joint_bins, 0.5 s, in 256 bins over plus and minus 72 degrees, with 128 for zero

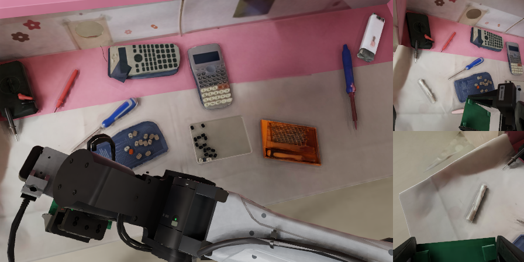R joints 60 117 87 -9 -11 6, 258 196 129, 22 75 -62, 88 -42 -19, 66. L joints 12 59 73 -63 25 -7, 267 296 288, 68 -29 -68, 1 -92 40, 98. Camera 203 42 582, 24 -16 -96, -21 -97 10

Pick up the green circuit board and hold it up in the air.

118 110 101 154 116 146 66 109 105 97 162 127 93 255
